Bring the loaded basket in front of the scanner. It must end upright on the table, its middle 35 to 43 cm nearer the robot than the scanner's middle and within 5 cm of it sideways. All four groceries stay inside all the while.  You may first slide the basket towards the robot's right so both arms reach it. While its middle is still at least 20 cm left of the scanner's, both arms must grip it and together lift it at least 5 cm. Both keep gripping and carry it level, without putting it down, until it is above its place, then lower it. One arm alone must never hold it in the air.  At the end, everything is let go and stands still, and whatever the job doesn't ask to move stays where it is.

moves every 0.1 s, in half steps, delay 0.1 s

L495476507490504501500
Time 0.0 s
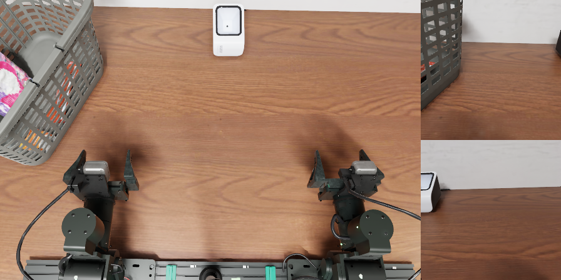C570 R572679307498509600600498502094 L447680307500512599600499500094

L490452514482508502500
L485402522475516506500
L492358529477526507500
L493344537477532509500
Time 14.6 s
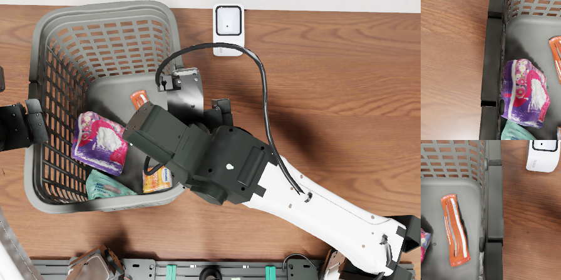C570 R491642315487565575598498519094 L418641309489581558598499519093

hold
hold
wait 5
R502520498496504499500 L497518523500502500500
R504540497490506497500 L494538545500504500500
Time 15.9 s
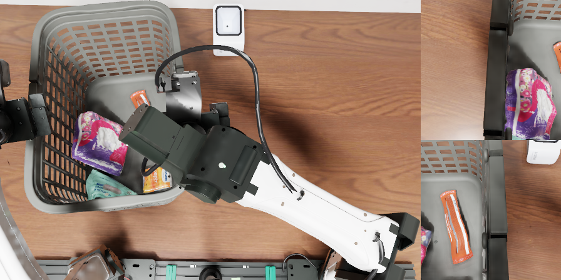C570 R490645314488568573599500516094 L416647316490580560599500517093

R506574499487506496500 L501560552496504499500
R508572499492502497500 L499564553
R508554499494502499500 L501550538
R514536496496500499482 L500542526496498499483
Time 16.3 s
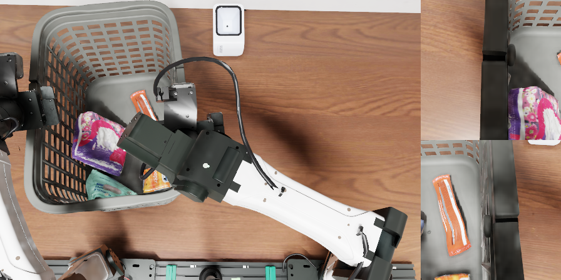C570 R489656314491572569599498514094 L415656324492580560599500513093

R512522498498502502482 L499534524498496500483
R516516498498502500460 L500524518498496500460
R516506498500502502460 L502518512496496499460
R514500498500500502460 L499508510498496500460
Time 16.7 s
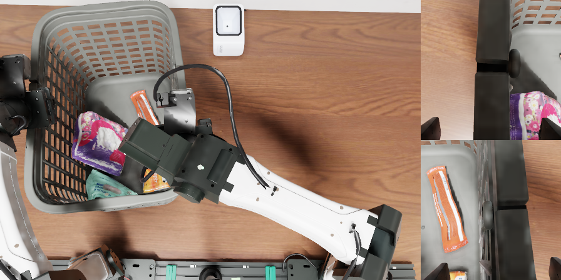C570 R489661314492573568599498514050 L416661327493580559599499512051

R516498498500500502460 L499506508500496500460
R514500498498500502472 L499504508500496502472
R514502500500500498482 L499504508498496502482
R514502500501498496482 L499506508498496502482
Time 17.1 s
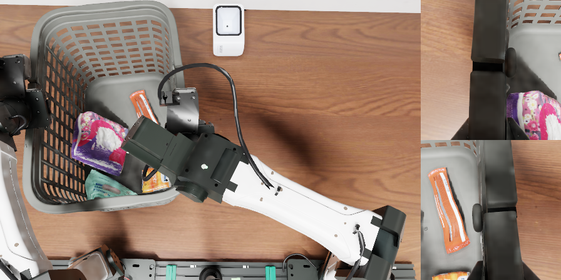C570 R490660314491573568599501512019 L416661327494580559599499513019

R514502500501498494482 L499504508500496502482
R514488500503496494490 L499488508
R514472500503496494490 L501472508
R516444502505496495490 L503440510
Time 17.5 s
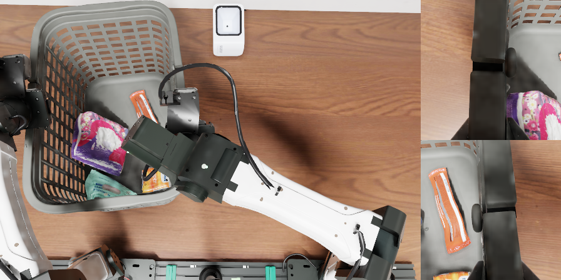C570 R490660314491573568599502512018 L416661327494580559599499513019

R515416504507496495490 L504408512505496503490
R517400510511496494490 L502378518513500508490
R516390516516498496490 L503354524520500513490
R517400518518498498490 L504358526524500515490
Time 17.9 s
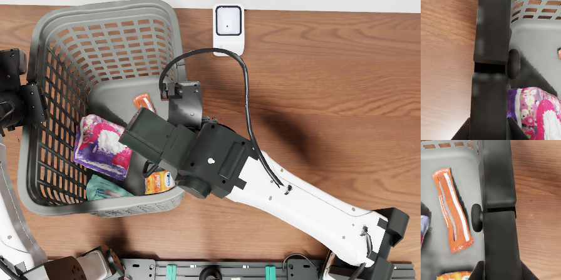C570 R491653312491576564599501512018 L417657324498585552599494514019

R519414518518498496490 L504376526524500513490
R517444518515496494490 L501410524520498513490
R514464516513496492490 L499432520518498512490
R514474514511496492490 L498448518516498510490
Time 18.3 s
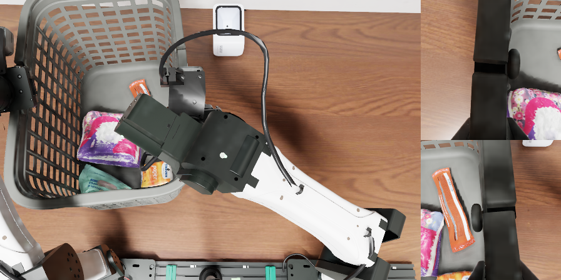C570 R492641312490574567599503511017 L418643326496583555599496513019

R514478512511496492490 L500450514516498510490
R514478512511496492490 L500450514516498510490
R514478512511496490490 L500450514517498510490
R514478512511496490490 L500450514517498510490
R514478512511496492490 L500450514516498510490
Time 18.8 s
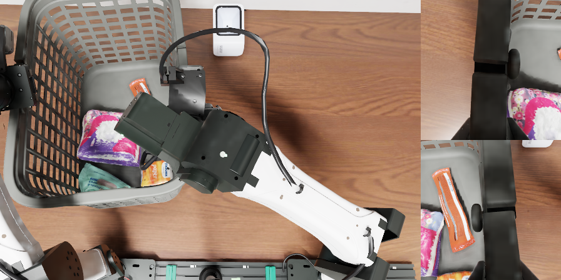C570 R492641312490574567599503511017 L418643326496584555599496513019

R514478512511494492490 L498450514516498510490
R514478512511496492490 L498450514516498510490
R527478506511496492490 L512450513517498510490
R539478503511498492490 L526450511518500512490
R562478496511500490490 L550450509517502510490
R579478489511500490490 L567452503517502510490
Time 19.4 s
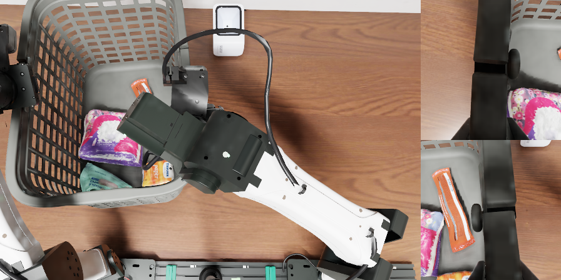C570 R494641312491574567599503509017 L420643327497584555599496512019

R593476483511500490490 L580450495517502510490
R598474480513498490490 L585448490519500509490
R584476482513496490490 L569448490519498509490
R580480483511496490490 L567452489517498510490
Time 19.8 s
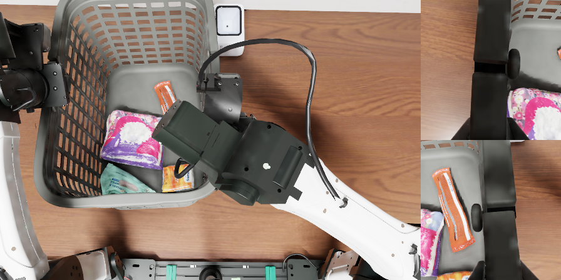C570 R507640309495574567600503505017 L434643327500584555600496507019

R582482483511496490490 L569456490517498510490
R588486480509496491490 L575460490516498510490
R590486478509496491490 L575462488516498510490
R588486478509496491490 L575462488517498510490
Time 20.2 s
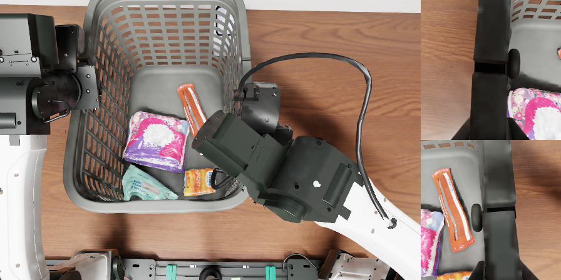C570 R520639305497574568600503501017 L448641326502583555600496503019

R586486478509496491490 L571464488517498510490
R586490478509496491490 L571468490516498510490
R584496480509496491490 L571472490516498510490
R578498483507496491490 L566474495516498510490
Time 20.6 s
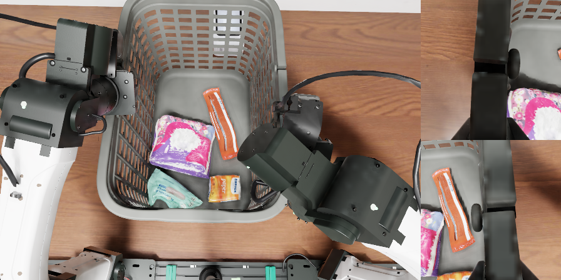C570 R534639300500573568600503497017 L463641324504583556600496499019

R571516486507496489490 L559498500516498510490
R561536488505496489490 L553520505514500510490
R547538491505496489490 L537526507512498511490
R528546498505492491490 L513532504512494511490
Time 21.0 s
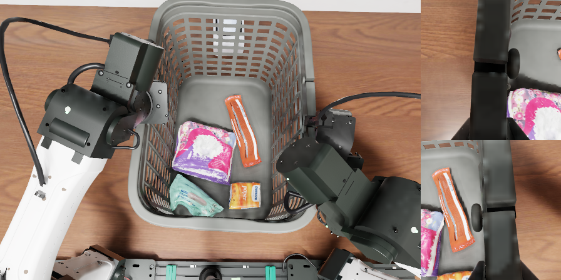C570 R545643296502574568600503494017 L475646322506583555600495496019

R515554506507490491490 L497542506514492512490
R511538507507490491490 L491526507516492510490
R509534505505492491490 L491526505514494510490
R507536507507492491490 L489526508516494512490
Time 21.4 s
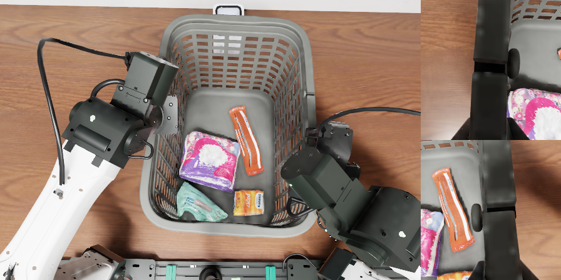C570 R547653295502575566600502494017 L477656321506584554600495496019

R507536509509492493490 L489526510516494512490
R507532507509492493490 L487522510516494512490
R505526505505492493490 L489520510512496513490
R506526501503494494490 L489520508508496513490
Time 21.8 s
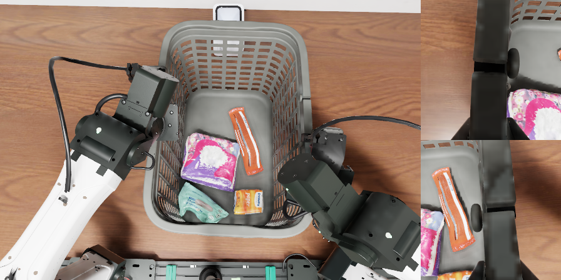C570 R548658296502573568600502495017 L477661321507582557600494496019

R504524501501494492533 L489522510504494516532
R504520501499494492533 L487520510502494516532
R504516501499494492523 L485520506500494514523
R506516499499496494500 L493510505501496510500
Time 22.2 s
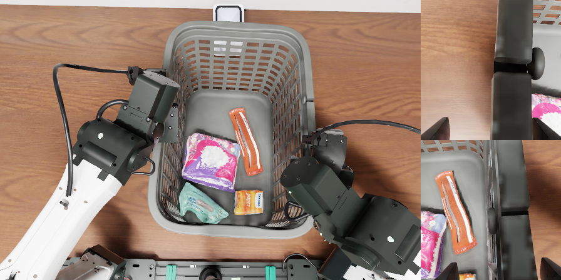C570 R548659296501572570600503496049 L476663322505580559600496497049

R506516499499496494500 L495508505501496510500
R506518499499496494500 L495508505501496510500
R506518499497498494500 L495506505501496510500
R507496495497498494540 L494484503501496510540
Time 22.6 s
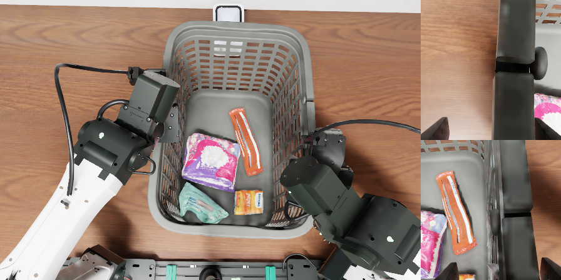C570 R547659296501572570600502497049 L476663322505581559600497497050

R507474493497498494540 L494462499501496508540
R505430491504498497522 L500418500505498505522
R501400490508498501506 L506376503510498501505
R511388494516500502500 L502362482520498499500
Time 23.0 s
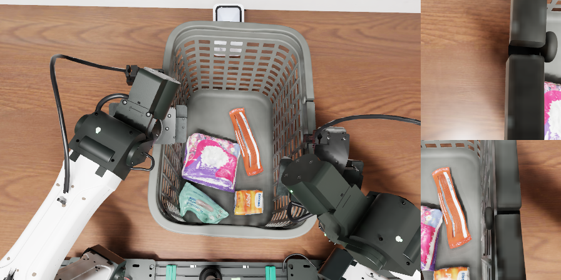C570 R548653294502573568600498499092 L474658319501584554600501497092

R522390499523502503500 L495372460524498499500
R527420502518504502500 L487404447524496499500
R525448505514502500500 L483420452526492496500
R519472505507502495500 L482436460524490497500
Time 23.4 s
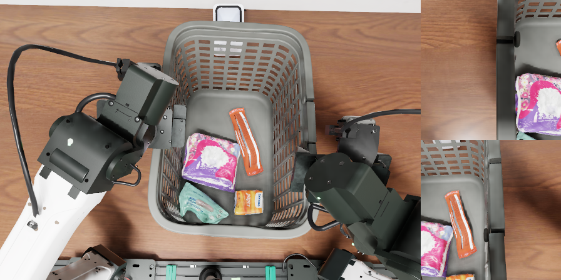C570 R550637294500567574600502498093 L474644311502581558600502494093

R519480503505500493500 L484448470520490497500
R519482503505502495500 L485454478518490498500
R519488503505502495500 L485456482516492496500
R516494502503502495500 L488456486518492496500
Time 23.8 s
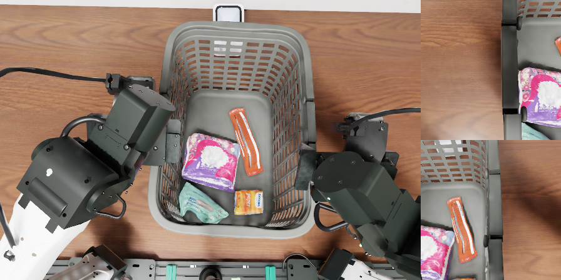C570 R551633294499566576600502499093 L473640305501579561600502494093

R516496502503502495500 L490458487516492496500
R514496502 L490460489516492496500
R514496502 L491462491516492496500
R514496502 L490462489516492496500
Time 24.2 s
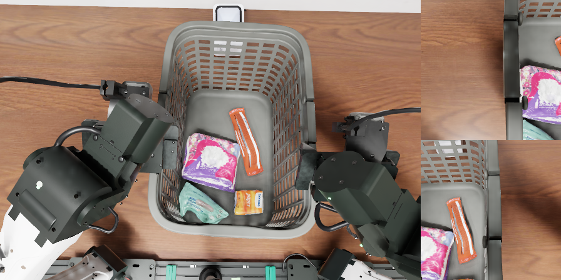C570 R551633294499565576600502499093 L472638302501578563600503495093

R514496502 L491464491516492496500
R514496502 L492464497516492496500
R512498500 L492468501514492496500
R508500501 L492470503512494496500
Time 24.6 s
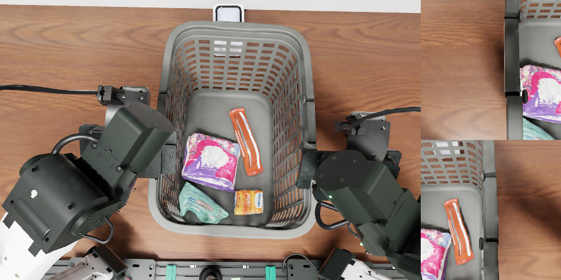C570 R552633294501565576600501498093 L472637301501577564600503495093

L492470503512494496500
L494470503512494496500
L494470503512494496500
L495470505512494496500
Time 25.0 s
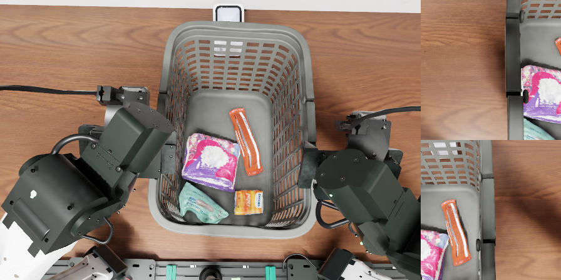C570 R552633294502565576600499498093 L471637300501577564600503496093

L495472505512494496500
L495472505512494496500
R498504500 L495472505512494496500
R498506500 L495472505512494496500
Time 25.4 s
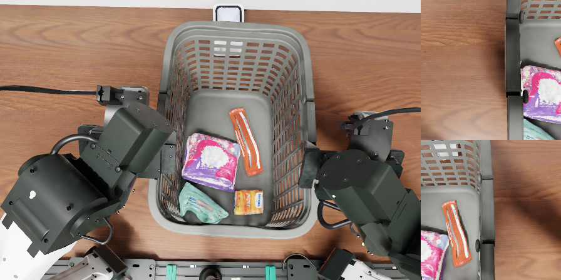C570 R552633294501564576600500498093 L471637300501577564600502496093

R498506500 L495472505512494496500
R498506500 L495472505512494496500
R498506500 L494478503510496497500
R498506500 L496486503506498499500
R498506500 L498490500
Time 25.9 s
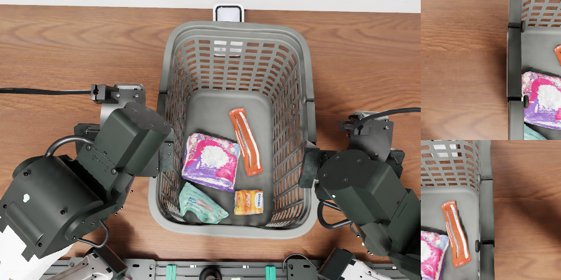C570 R552633294501564577600500498093 L471635301500575566600502497093

R498506500 L500492500
R498504500 L502496500
L502498500
hold
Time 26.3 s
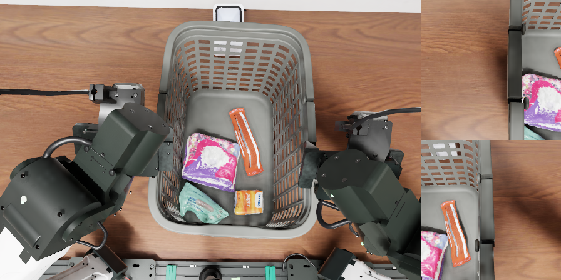C570 R552633294502565576600500498093 L471634301500574567600502498093

hold
hold
hold
hold
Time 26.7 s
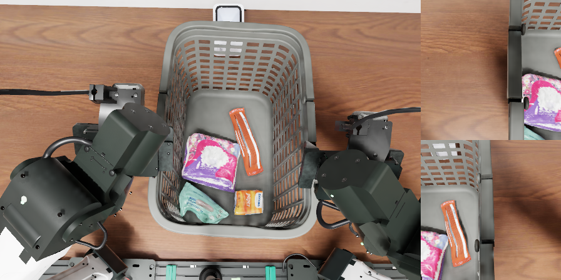C570 R552633294502565576600500498093 L471634301500574567600502498093

hold
hold
hold
hold
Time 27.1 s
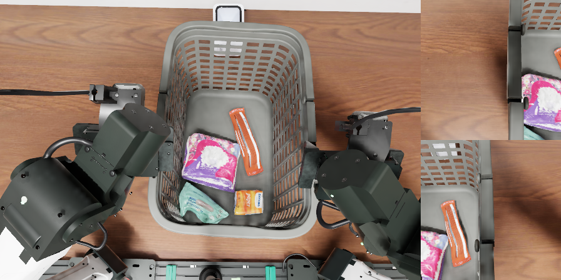C570 R552633294502565576600500498093 L471634301500574567600502498093

hold
hold
hold
hold
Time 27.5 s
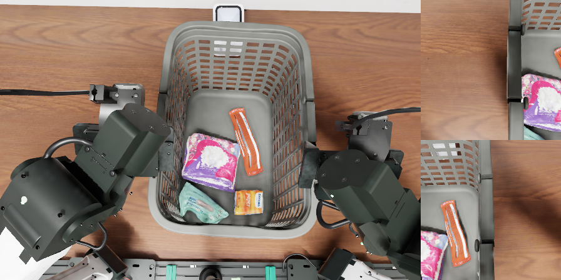C570 R552633294502565576600500498093 L471634301500574567600502498093

done
